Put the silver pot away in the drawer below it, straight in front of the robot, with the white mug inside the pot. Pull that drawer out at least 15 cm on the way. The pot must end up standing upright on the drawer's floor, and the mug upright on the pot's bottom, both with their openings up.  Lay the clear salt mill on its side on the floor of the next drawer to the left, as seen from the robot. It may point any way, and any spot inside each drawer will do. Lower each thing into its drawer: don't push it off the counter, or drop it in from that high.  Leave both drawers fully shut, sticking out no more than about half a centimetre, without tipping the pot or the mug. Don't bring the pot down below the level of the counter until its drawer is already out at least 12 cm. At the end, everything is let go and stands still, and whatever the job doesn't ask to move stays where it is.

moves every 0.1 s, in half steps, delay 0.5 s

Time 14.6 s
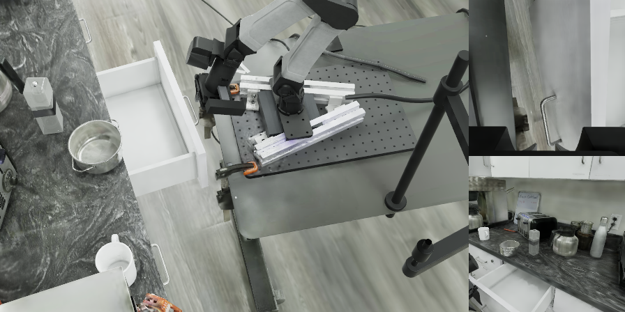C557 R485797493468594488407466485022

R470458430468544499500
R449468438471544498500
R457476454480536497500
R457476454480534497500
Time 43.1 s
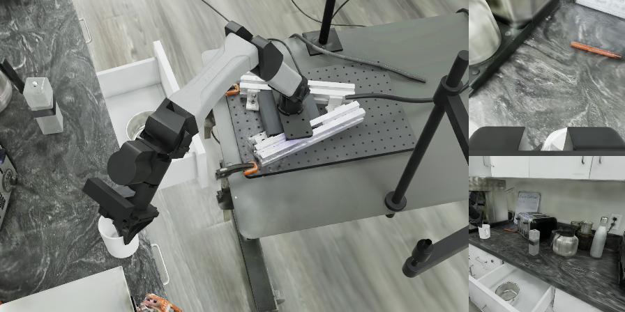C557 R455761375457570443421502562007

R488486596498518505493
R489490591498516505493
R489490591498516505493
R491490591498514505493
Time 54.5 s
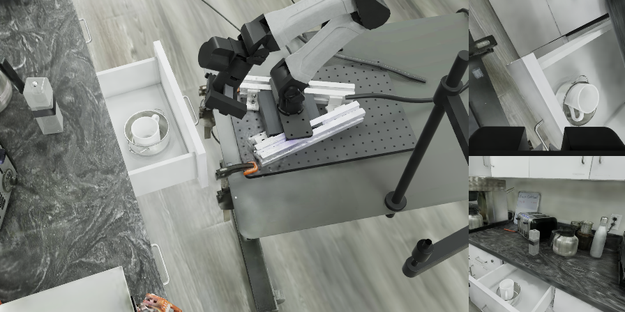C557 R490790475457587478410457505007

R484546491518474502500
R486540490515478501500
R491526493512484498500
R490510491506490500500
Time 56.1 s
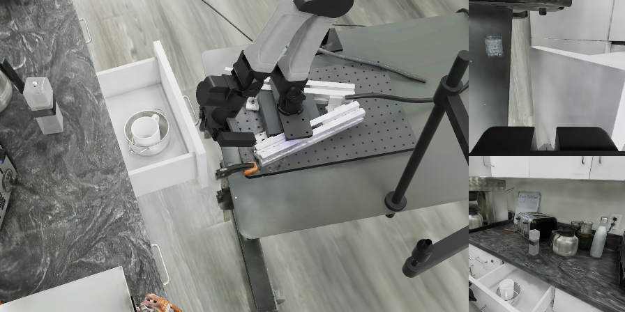C557 R485810475460591486415458469000

R487488488498496505500
R490492491497496503500
R495496493
R496496495
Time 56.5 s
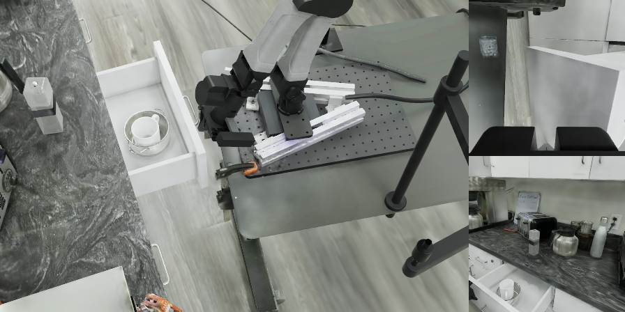C557 R484810474459590486416457468000

R498498494
hold
hold
hold
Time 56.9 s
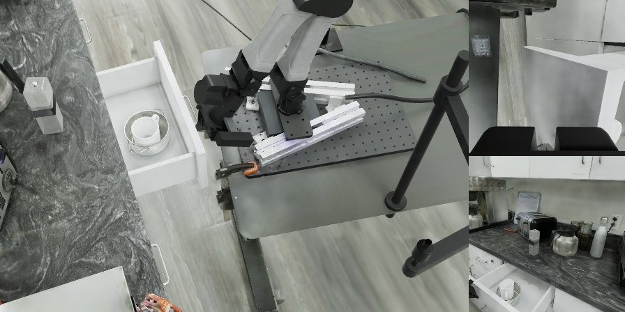C557 R482809474458590485416456468000

hold
R488498496
R476496492499500503500
R453496481497500510500
R433496474494500517500
R413492466492500524500
R403488463491500527500
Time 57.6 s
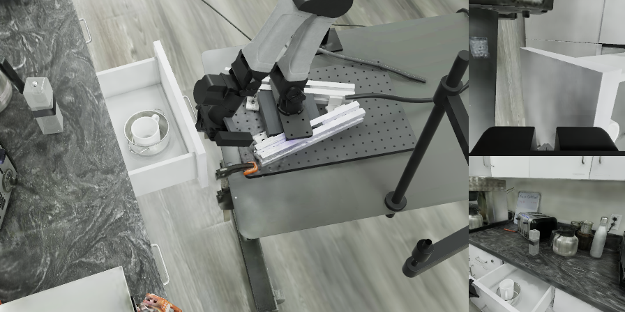C557 R481808473458589485417455468000

R411488467492500524500
R412488468492500524500
R411488467492500524500
R416488469491500522500
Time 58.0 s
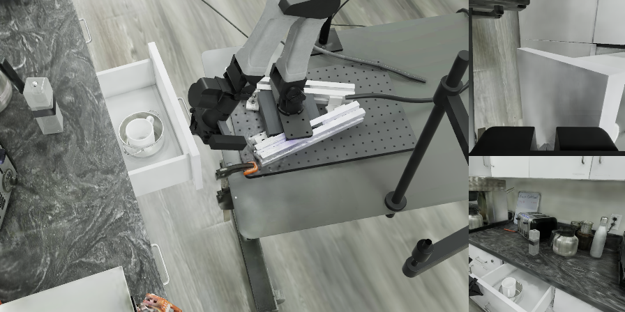C557 R474810470452586483420449469000

R414488468492500524500
R411488467490500525500
R415490467491500522500
R421490469493500522500
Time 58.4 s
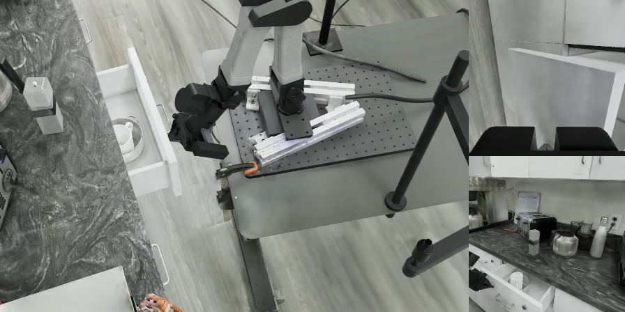C557 R461810465442578479427438472000

R430490472494500519500
R440492477495500515500
R453492483496500512500
R463496486498500507500
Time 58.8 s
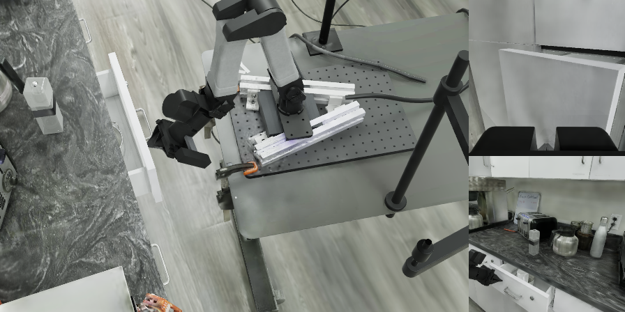C557 R448811460433570475435428475000

R468500488501500502500
R471502489
R473500491
R478500491
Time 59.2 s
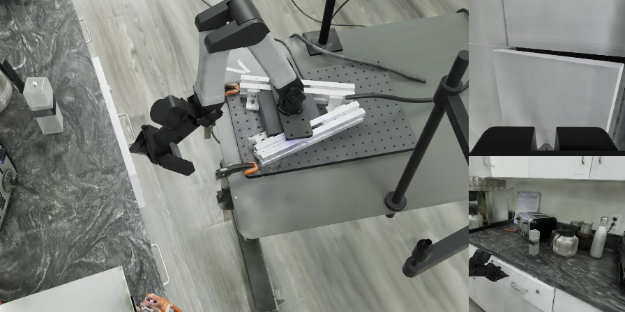C557 R438811457427563474441423477000

R478498491
R476496492499500503500
R476496492
R480496492
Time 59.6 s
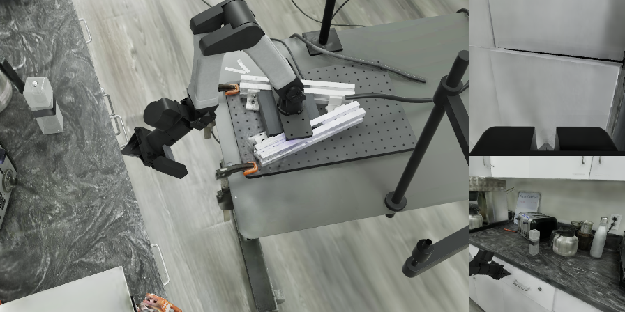C557 R435811455427563473441422477000

R482496492
R482496492
R480496492
R480496492
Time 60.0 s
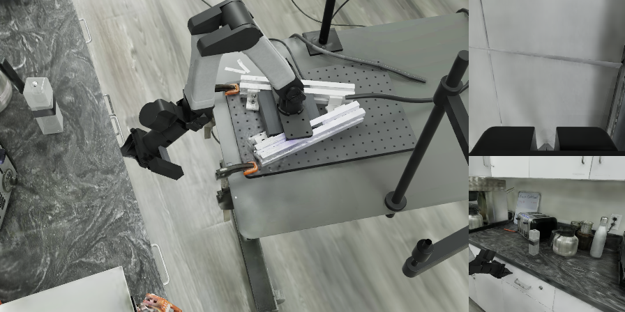C557 R433811455427563474441423477000

R481496490
R481496490
R482496492
R508490504
R536484512498500505500
R541486513
R565486508
R582488502
R597484496
R570490500
R561494492502506495500
R568498482505508490500
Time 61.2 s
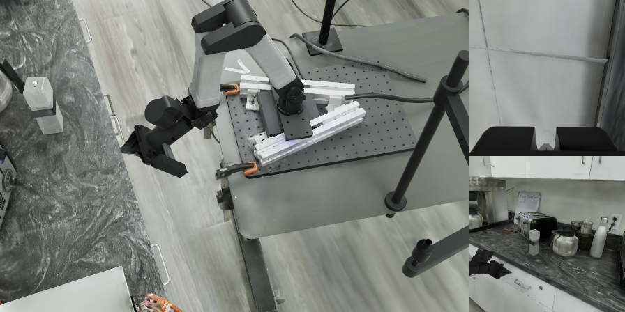C557 R437808456425560472444420478000

R582496468506508487500
R561498486504510492500
R545490488501514497500
R542488482501514497500
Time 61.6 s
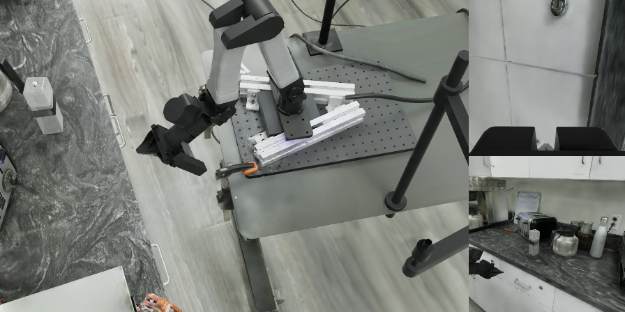C557 R447804452426560469445420477000

R545478460499512498500
R531474467498512501500
R527470462497514503500
R534472460499514503500
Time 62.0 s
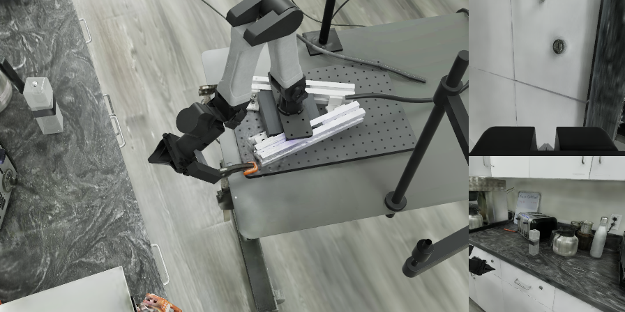C557 R455801444429563468442422475000

R545474449498512501500
R534476464496512501500
R529484462498514501514
R530494455502514499505
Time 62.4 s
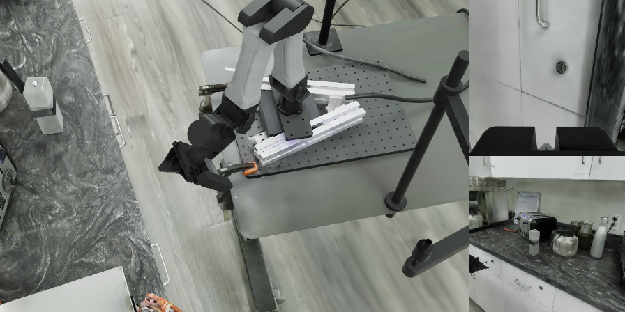C557 R462799436430565469441424474000

R537502439503512497500
R529510462503512497500
R524516466504512499507
R520518456504512499507
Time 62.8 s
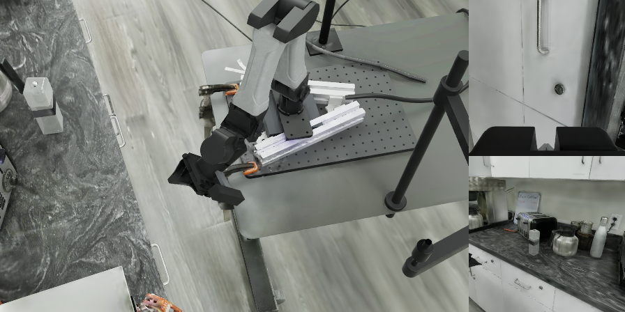C557 R470796425432566470439425474004

R526518437506510498506
R520514456504510499500
R514514457502510499509
R512522451504510499509
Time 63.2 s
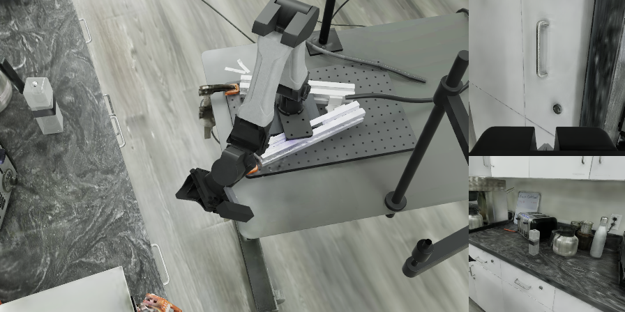C557 R474796415433568470438426474001

R515528437506508498500
R516522456504506499500
R509524456504506499510
R503530450506508498510
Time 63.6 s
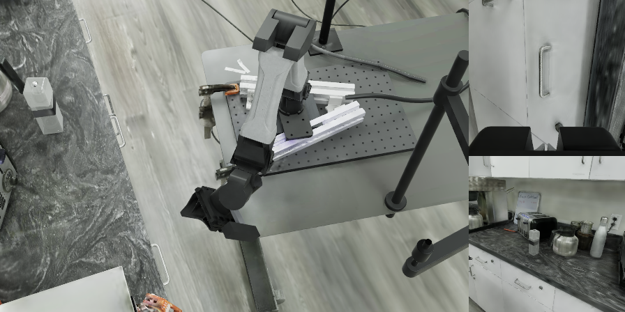C557 R477797403434569472436428474011

R504538435506506498505
R508532459506506500500
R487538481504506500511
R466544495503506501512
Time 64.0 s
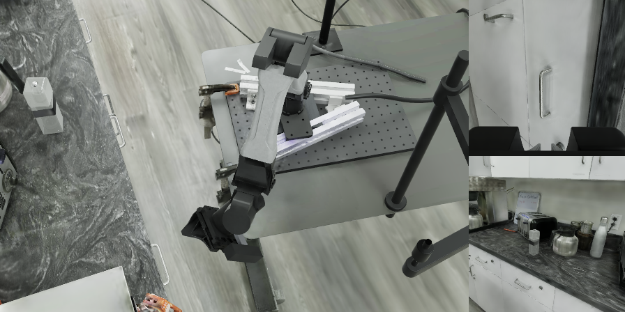C557 R479799393435571472434429474018

R459550498504506500505
R456548503506506500500
R463542503506504500500
R470536500
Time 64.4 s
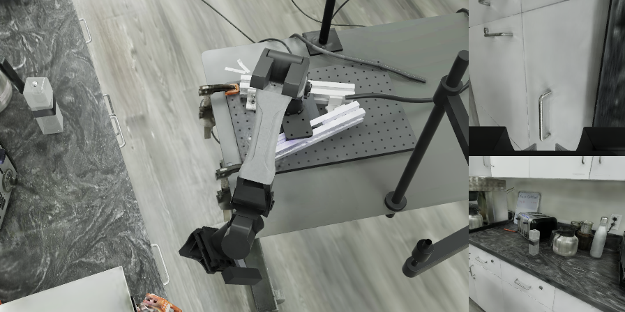C557 R479803382436571472433430475033

R482528502
R487530505506498498507
R489532506506498500507
R489538506508500499500
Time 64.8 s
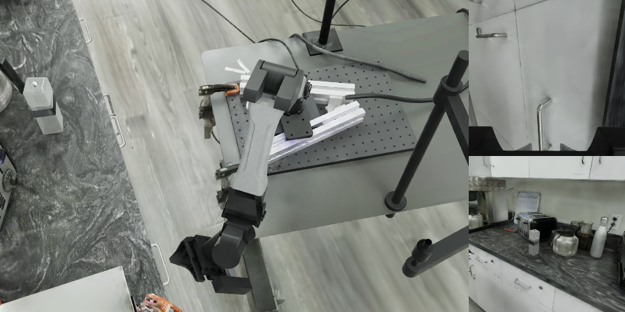C557 R473808381435571474433429477034

R490540508510500498500
R490540508510500498500
R490534508510500498500
R493528509508500499500
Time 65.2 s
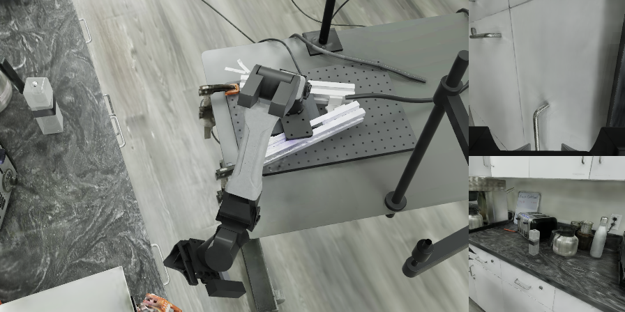C557 R471809380435570472433429477042

R493524511506500500500
R494522513506502498500
R495524515508502497500
R497524514508502497500
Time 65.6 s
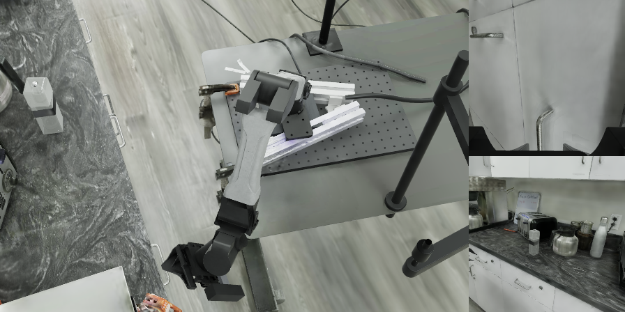C557 R470812379435571474434430475042

R499522513506502498500
R500514511
R500506506
R500502504
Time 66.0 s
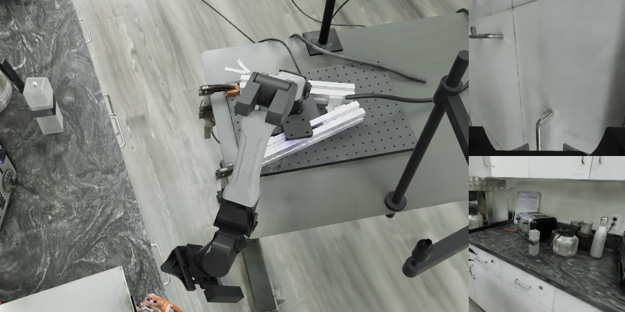C557 R470813379435571474434430475042

R501502504
hold
hold
R497508497
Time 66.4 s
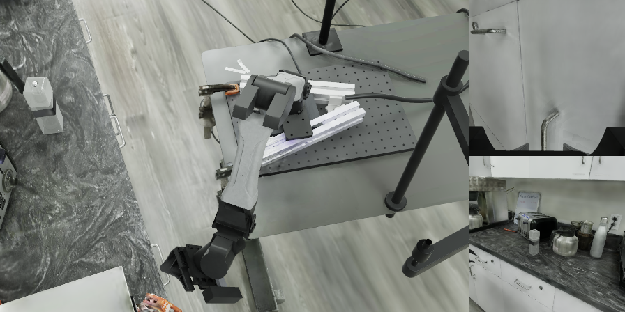C557 R469815380435572475433430474042

R493514494
R490516491
R489512487
R490502484
R490500484496498501486
R489502487498498501486
